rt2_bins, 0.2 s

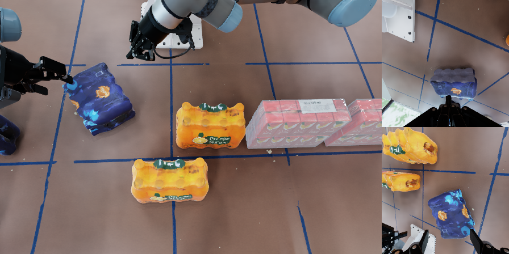R 457 -306 227, -21 41 -89, 7 -90 -43, 87. L 342 -123 214, 0 -60 -80, 92 31 -23, 0. Camera 852 -4 791, -42 7 -90, 6 100 5

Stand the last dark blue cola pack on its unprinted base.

0 124 128 111 150 116 162 1 127 126 107 127 128 128 255
